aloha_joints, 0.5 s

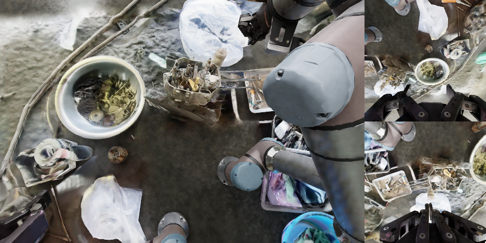R joints -58 -73 -81 -105 78 49, 362 -420 500, 16 -22 -96, 81 59 0, 4. L joints 108 -109 72 -78 -98 18, 390 182 611, 38 -27 -89, 60 80 1, 87. Camera 277 -51 899, 10 -16 -98, -67 -74 5
[1.886, -1.907, 1.249, -1.369, -1.703, 0.315, 1.00, -1.009, -1.280, -1.417, -1.841, 1.367, 0.862, 0.04]

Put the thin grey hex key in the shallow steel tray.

[1.886, -1.907, 1.249, -1.369, -1.703, 0.315, 1.00, -1.143, -1.343, -1.530, -1.647, 1.400, 0.729, 0.00]
